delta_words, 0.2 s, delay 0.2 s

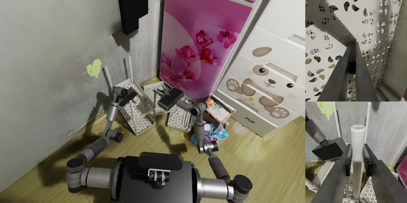R 44 929 647, -68 30 67, 70 -1 72, 14. L -113 1192 710, 36 90 25, 74 -44 51, 0. Camera 1486, 2 86 52, 100 -3 0

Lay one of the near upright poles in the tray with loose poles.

R right 1 up 21 tipaway 0 close 14 L left 1 down 2 near 1 tipnear 1 tipleft 1
